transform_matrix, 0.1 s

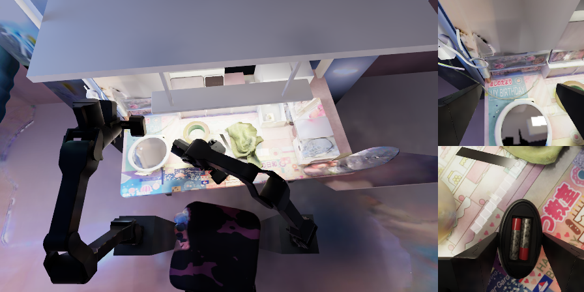R 275 15 37, 25 -23 -94, -76 -65 -5, 46. L 354 303 270, 76 -2 -65, -4 -100 -1, 86. Camera -12 -2 902, 38 -1 -92, -1 -100 1
right matrix: 0.598 -0.760 0.254 0.275 -0.727 -0.648 -0.228 0.015 0.338 -0.049 -0.940 0.037; gripper: 0.046
left matrix: 0.646 -0.038 0.763 0.354 -0.031 -0.999 -0.024 0.303 0.763 -0.008 -0.646 0.270; gripper: 0.086

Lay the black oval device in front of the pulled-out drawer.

right matrix: 0.632 -0.698 0.336 0.269 -0.700 -0.701 -0.140 -0.019 0.334 -0.147 -0.931 0.067; gripper: 0.000
left matrix: 0.644 -0.037 0.764 0.354 -0.030 -0.999 -0.023 0.303 0.764 -0.008 -0.645 0.270
